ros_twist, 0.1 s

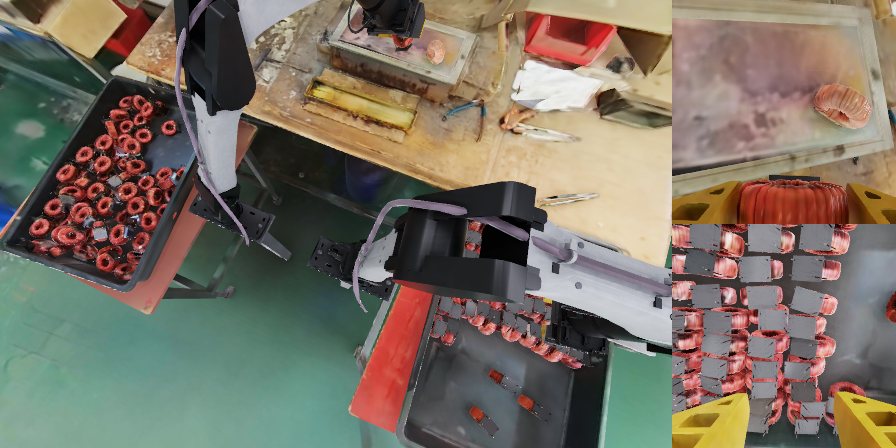R 48 -519 150, 2 -15 -99, -99 -14 0, 42. L 489 -68 196, 49 -40 -77, -15 -92 37, 50. Camera -77 -168 654, 23 12 -96, 41 -91 -1

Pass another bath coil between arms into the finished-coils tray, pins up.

right_twist: {linear: {x: 0.191, y: 0.204, z: 0.018}, angular: {x: -0.33, y: -0.10, z: 0.77}}
right_gripper: {position: 0.042}
left_twist: {linear: {x: -0.113, y: -0.062, z: 0.013}, angular: {x: -1.06, y: 1.08, z: 0.21}}
left_gripper: {position: 0.007}
